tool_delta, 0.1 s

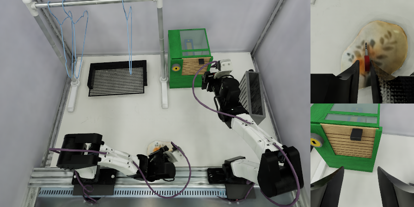R 215 737 565, -15 12 98, 99 2 15, 56. L -9 943 281, 39 58 72, 56 47 -68, 19. Camera 980, -4 87 50, 100 4 0

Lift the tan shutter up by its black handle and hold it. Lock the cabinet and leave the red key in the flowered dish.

R500500500500500500499 L500500500500500500507
